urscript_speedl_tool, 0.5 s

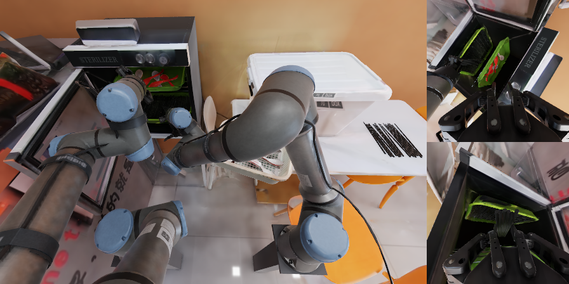R -240 602 692, -37 58 73, -88 5 -48, 35. L -279 337 569, -23 37 90, -53 -82 21, 31. Camera 760, -2 77 64, 100 2 0

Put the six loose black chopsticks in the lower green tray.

speedl(in_tool([-0.079, 0.000, 0.186, -0.04, -0.13, 0.03]), a=5) # right
rq_move(255) # right
speedl(in_tool([0.000, 0.000, 0.000, 0.00, 0.00, 0.00]), a=5) # left
rq_move(163) # left
